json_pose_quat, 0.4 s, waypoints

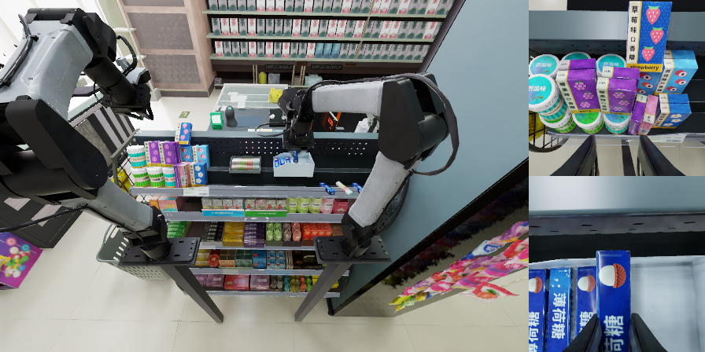R 317 -139 122, 33 -3 -94, -4 -100 1, 19. L 276 323 288, 47 1 -88, 0 -100 -1, 26. Camera -246 -11 559, 71 -2 -71, -2 -100 1
{"right": {"position": [0.317, -0.139, 0.122], "rotation": [0.010, 0.986, -0.018, 0.168], "gripper": 0.019}, "left": {"position": [0.276, 0.323, 0.288], "rotation": [0.004, -0.970, 0.000, -0.243], "gripper": 0.026}}

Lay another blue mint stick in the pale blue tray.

{"right": {"position": [0.310, -0.141, 0.118], "rotation": [0.009, 0.986, -0.018, 0.163], "gripper": 0.000}, "left": {"rotation": [0.004, -0.970, 0.001, -0.243]}}
